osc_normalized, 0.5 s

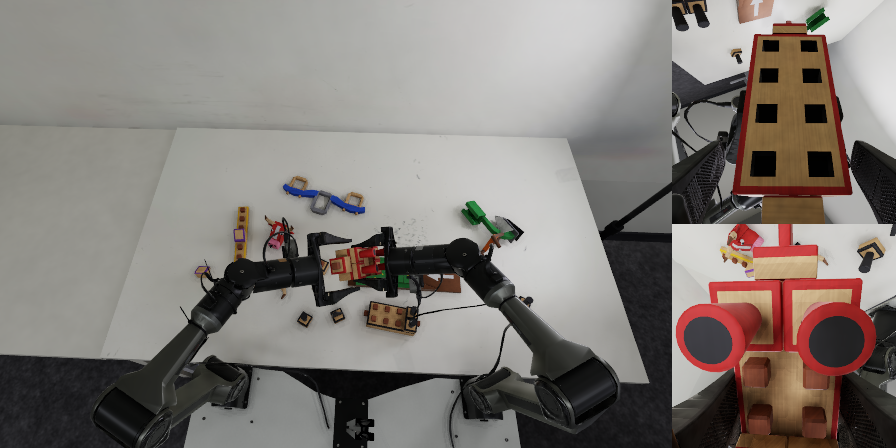R 230 3 258, 13 87 -48, -91 -10 -41, 65. L 212 26 288, 30 -89 -33, 91 17 37, 91. Camera -81 34 996, 48 3 -88, 4 -100 -1

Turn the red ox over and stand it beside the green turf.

[0.000, 0.000, 0.000, 0.000, 0.000, 0.000, 0.50, 0.003, -0.001, 0.019, 0.012, 0.006, 0.009, -0.82]
